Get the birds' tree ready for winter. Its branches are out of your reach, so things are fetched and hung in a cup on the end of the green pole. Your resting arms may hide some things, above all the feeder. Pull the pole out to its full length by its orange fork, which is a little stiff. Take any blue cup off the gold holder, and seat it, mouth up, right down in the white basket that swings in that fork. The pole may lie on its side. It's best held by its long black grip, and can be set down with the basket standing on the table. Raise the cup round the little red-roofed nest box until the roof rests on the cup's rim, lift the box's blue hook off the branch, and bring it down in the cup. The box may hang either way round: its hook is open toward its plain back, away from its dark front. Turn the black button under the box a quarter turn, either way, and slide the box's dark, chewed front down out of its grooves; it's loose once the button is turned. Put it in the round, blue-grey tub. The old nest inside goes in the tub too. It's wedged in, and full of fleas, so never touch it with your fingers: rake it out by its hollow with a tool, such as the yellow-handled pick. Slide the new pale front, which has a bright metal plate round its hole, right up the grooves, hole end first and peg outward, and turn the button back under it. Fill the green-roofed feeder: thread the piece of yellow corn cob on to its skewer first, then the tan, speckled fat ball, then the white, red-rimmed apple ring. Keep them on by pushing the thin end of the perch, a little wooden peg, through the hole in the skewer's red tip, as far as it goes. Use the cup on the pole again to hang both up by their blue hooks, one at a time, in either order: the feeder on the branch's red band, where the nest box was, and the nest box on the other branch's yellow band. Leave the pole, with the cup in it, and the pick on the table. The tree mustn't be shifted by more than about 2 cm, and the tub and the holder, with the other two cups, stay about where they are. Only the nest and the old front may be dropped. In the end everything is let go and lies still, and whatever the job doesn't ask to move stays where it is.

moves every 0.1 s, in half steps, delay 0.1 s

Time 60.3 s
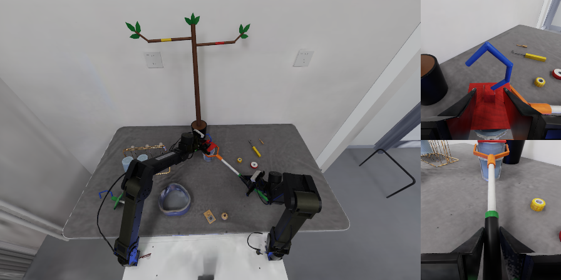C547 R547707367433540562567499574020 L499681414563540566572502430037

L508516510
L508514507498500498462
L503510503498500498462
L500508502498498498476
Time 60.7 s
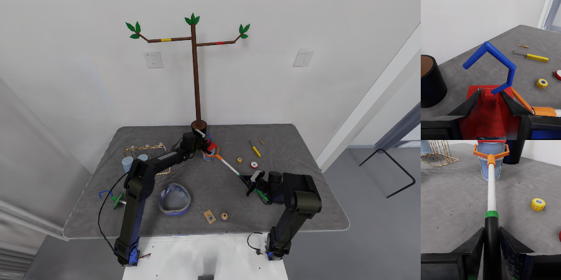C547 R547707367433540562567499574020 L500683415563540566572502430024

L502510502498500498483
L500510502498500500484
L502508502498500500484
L500508500
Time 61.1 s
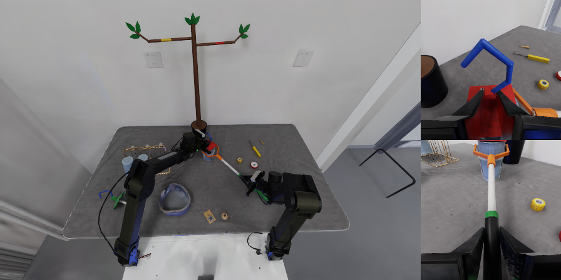C547 R547707367433540562567499574020 L500682415563539567572502431016

L500508498
L500508498
L500508498
L500506498
L500506498
L500506498
L500506498
L500506500
L500504500
L500504498
L500504498
L500504498
L500504498
L500504498
hold
L500504498
hold
R502500500500500498531 L500484498
R502500500500500498531 L500464498
R521486483502500500525 L500438498
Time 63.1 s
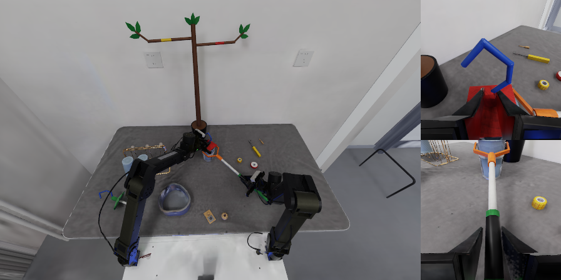C547 R547708366433542561568502574034 L500682415563541567572501431016

R544460476510500500506 L500414500
R534468478508498500500 L503416503509500496490
R512474479511494494500 L504398507513500495490
R502472479517494484500 L504390507513500495490
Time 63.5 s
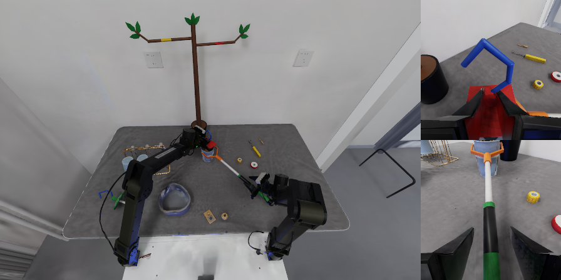C547 R552705361433542562568502573049 L499677414562546564573499431016

R502468483521496483500 L503388505513500495490
R494470489523496476500 L500400490500498492490
R482470494529496471500 L499416476483496489490
R474466495534496466496 L497440466473496488490
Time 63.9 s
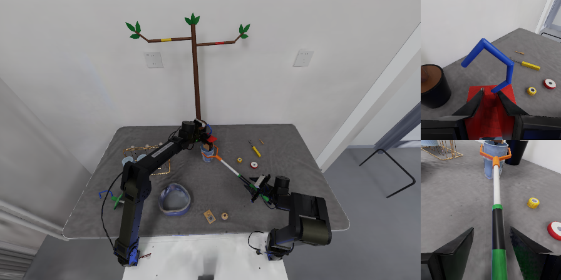C547 R551701357436543564565486574049 L499666413561548563573495432016

R477464497534496466500 L496456462470494486490
R477462499534496466495 L497468460468494486490
R477466497534496466500 L498470462470494486490
R476466495534498466500 L498466464470494486490
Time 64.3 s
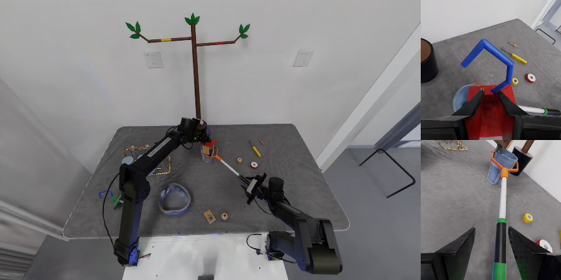C547 R545696355442544569556460572044 L498665406561560551576474440016

R477464497534498466500 L498464464470494484490
R477462497534498466495 L499466466470494484490
R477462497534498466495 L498476464468494486490
R479462496534498466495 L499478466468494486490
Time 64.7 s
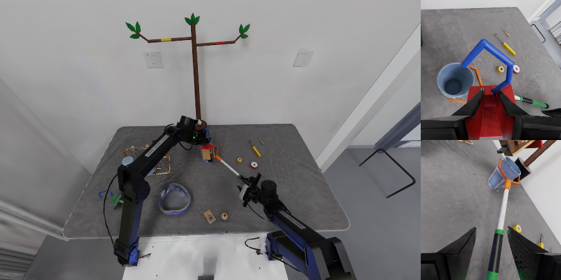C547 R540692353448543574544439566042 L498664398563566540576457451016

R479460496534498466500 L497480466468494486490
R477458497534498468500 L497480468468494486490
R477458497534498468500 L497478468468494486490
R477456497536498470500 L499480466468494486490
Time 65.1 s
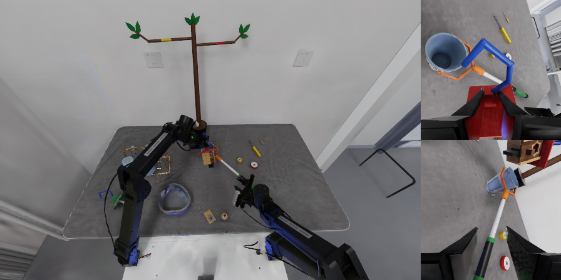C547 R534688350455540580524419553038 L497665389566572522575440471016

R475452497536498470500 L499480466468496486490
R473448498537498471495 L499480466468496485490
R473446498537500471495 L499482466468494485490
R473444498537500473495 L499482466468494486490
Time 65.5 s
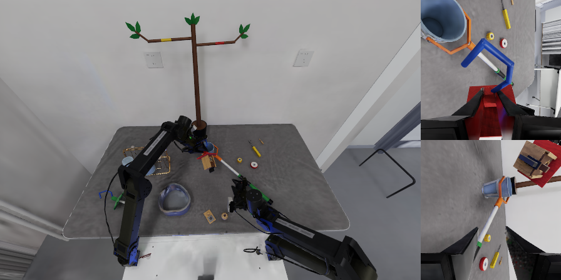C547 R529684347460535585502408539035 L496665382569572506572431492016

R473444498537498473500 L499484466468496486490
R473444498535498474500 L498484464466496485490
R471444496535498474500 L499484466468494485490
R471442496535498474500 L502484479483496489490
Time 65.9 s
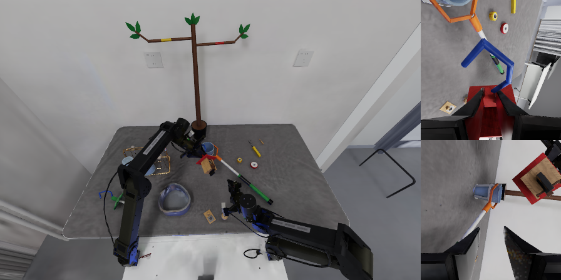C547 R523679345463527589480404521032 L495666374573568491568428515016

R472444494536498476500 L503478495498500492490
R472444494536498476500 L505472503508502492490
R472444494536498476500 L503472505510502492490
R470444494534498476500 L504476507511502494490
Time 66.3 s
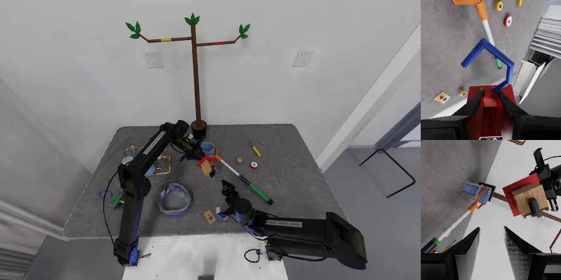C547 R517674343463518591460408501032 L495667371574566487567429522016

R470444492534498476500 L504476507511502494490
R483456498524500487500 L503478505511502494490
R487458499520500489500 L501486504507502496490
R485458497520500489500 L500494502
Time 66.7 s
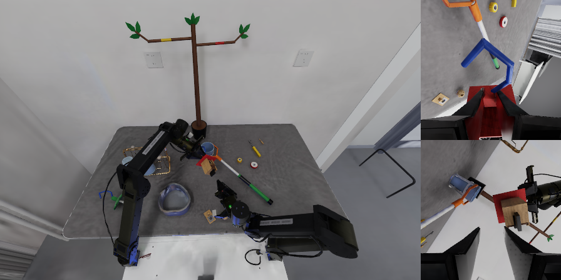C547 R512670341463510592445418486032 L495664372576564489565427519016

R481460496522498489500
R489466498516500497500
R494466499514500499500
R492468500514500497500
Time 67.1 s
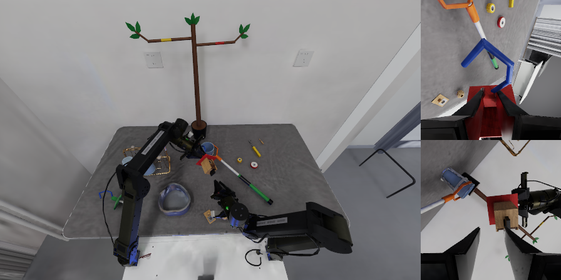C547 R510667340462505592437425478032 L495664372576564489565426518016

R489468498513500495500
R489466498513500495500
R491468498514500497500
R494472499512500499500
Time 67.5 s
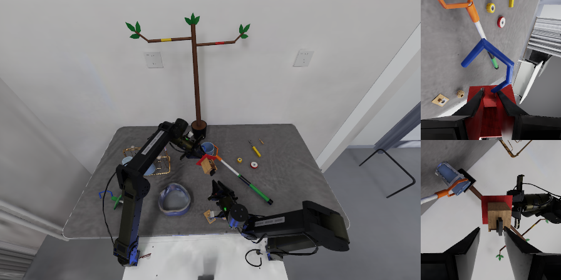C547 R507665339461502592432432472032 L495664372576564489565426518016

R498474500507502505500
R500478502504502507500
R503480503504502507500
R503480503504502507500
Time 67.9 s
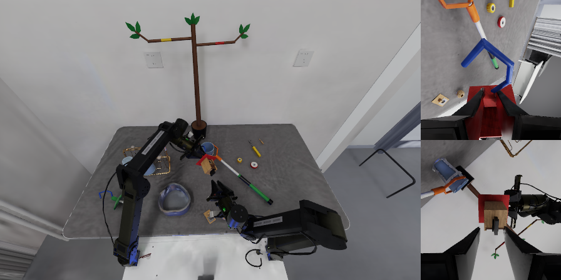C547 R507664339461500592431434471032 L495664372576564489565426518016

R501480504504502507500
R500484502501500506500
R502490502
hold
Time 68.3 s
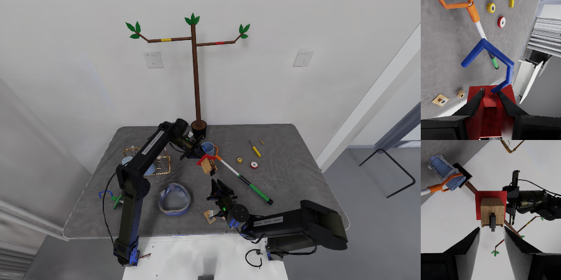C547 R507662339462498592432433470032 L495664372576564489565426518016

hold
hold
R493500514498500500494
R489498523498502500494
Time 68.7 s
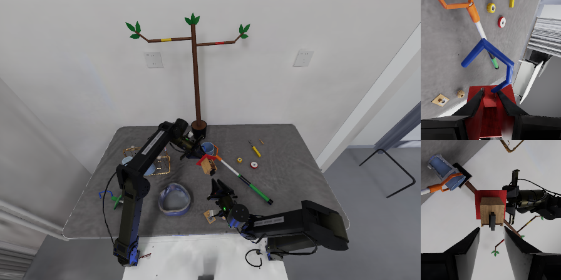C547 R507662340462498592433432470031 L495664372576564489565426518016

R489498525
R493498514498500500500
R494498511
R494498511498500498500
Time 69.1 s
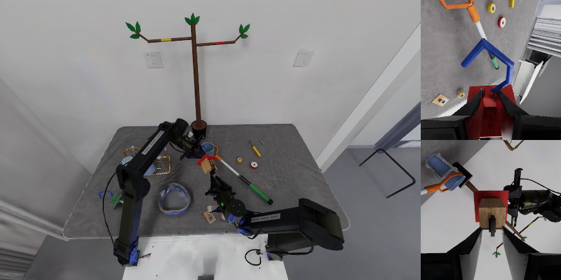C547 R505661343463499593432432472027 L495664372576564489565426518016

R495498513
R493500514496502499500
R493500514
R495500513
